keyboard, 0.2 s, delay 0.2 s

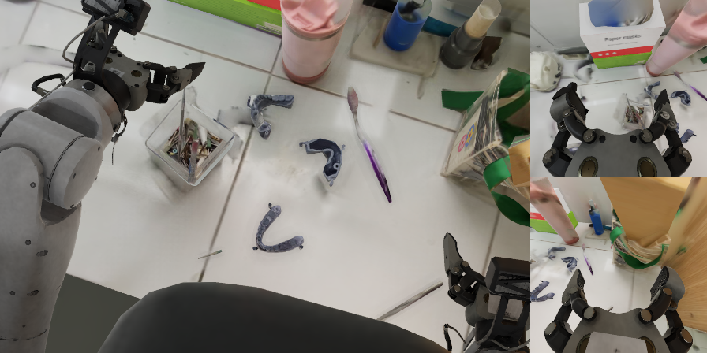R 294 832 83, 14 29 95, 99 0 -15, 121. L -141 802 332, 35 57 74, 91 -1 -42, 121. Camera 1004, 0 98 19, 100 0 0

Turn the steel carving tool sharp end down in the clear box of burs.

L> d2 f12 s11 k1 q3 j1 x28
